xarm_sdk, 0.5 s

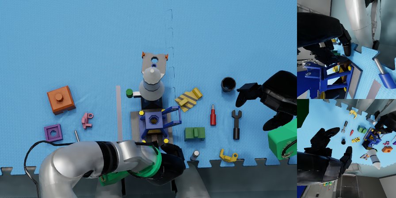R 285 -208 190, -15 34 -93, 67 72 16, 61, tips -5 47 136, -8 117 134, -43 38 56. L 254 -5 28, 74 -16 -65, 66 35 66, 6, tips 12 -82 128, 11 -90 129, -37 -38 67. Camera 79 29 1040, 29 -2 -96, -7 -100 0
right.set_servo_cartesian([284.7, -208.3, 190.1, 170.3, -19.8, 140.5])
right.set_gripper_position(492)
right.move_thumb(-5.1, 46.8, 136.2)
right.move_index(-7.6, 117.2, 134.4)
right.move_middle(-42.9, 38.4, 56.2)
left.set_servo_cartesian([254.1, -4.7, 27.8, 134.7, 21.5, 97.6])
left.set_gripper_position(47)
left.move_thumb(11.6, -82.1, 128.3)
left.move_index(11.1, -90.2, 129.4)
left.move_middle(-37.5, -37.6, 66.6)

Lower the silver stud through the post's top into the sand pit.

right.set_servo_cartesian([284.9, -208.1, 190.2, 170.3, -19.8, 140.6])
right.set_gripper_position(484)
right.move_thumb(-5.2, 46.1, 136.2)
right.move_index(-7.8, 118.0, 134.4)
left.set_servo_cartesian([238.6, -5.8, 36.2, 134.7, 21.9, 97.7])
left.set_gripper_position(22)
left.move_thumb(11.5, -81.5, 128.6)
left.move_index(11.1, -90.5, 129.5)
